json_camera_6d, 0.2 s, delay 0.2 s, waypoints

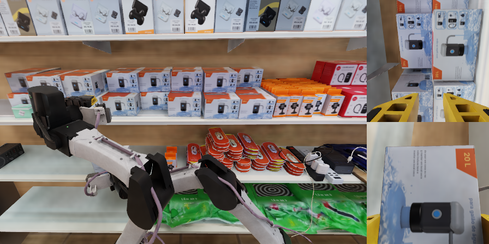R -293 177 705, -60 -24 76, -9 -93 -37, 82. L -304 -59 596, 22 -41 89, 0 91 42, 22. Camera 568, 0 -92 -39
{"right": {"position": [-0.293, 0.177, 0.705], "rotation": [-0.792, 0.289, -0.537, -0.089, -0.926, -0.367], "gripper": 0.082}, "left": {"position": [-0.304, -0.059, 0.596], "rotation": [0.976, 0.086, -0.198, 0.005, 0.909, 0.417], "gripper": 0.022}}

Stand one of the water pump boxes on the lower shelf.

{"right": {"position": [-0.332, 0.185, 0.734], "rotation": [-0.795, 0.277, -0.540, -0.024, -0.904, -0.428], "gripper": 0.069}, "left": {"position": [-0.304, -0.059, 0.596], "rotation": [0.974, 0.086, -0.210, 0.010, 0.908, 0.419], "gripper": 0.021}}
